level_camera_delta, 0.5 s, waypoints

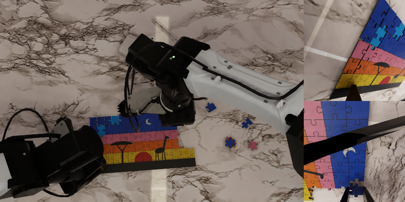R 60 836 253, 0 100 -5, -8 5 100, 18. L -90 843 147, 43 88 19, 72 -47 51, 0. Camera 859, 2 95 32, 100 -2 0

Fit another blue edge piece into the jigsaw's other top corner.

R500507500500501500497 L494506498498500503500
